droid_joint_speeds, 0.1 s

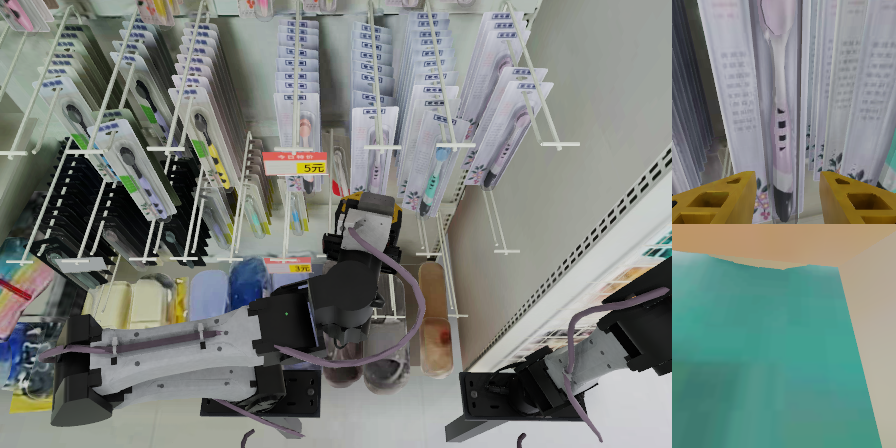R joints -65 91 94 -60 -47 -47, 270 -508 789, 83 -1 -56, -3 -100 -2, 94. L joints -77 44 35 8 -65 0, 200 45 811, 98 -20 0, -20 -98 -2, 30. Camera -151 80 1371, 49 2 -87, 1 -100 -2

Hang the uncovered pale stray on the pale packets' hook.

[0.00, 0.00, 0.00, 0.00, 0.00, 0.00, 0.00, 0.21, 0.24, 0.05, 0.23, -0.01, 0.03, 0.67]
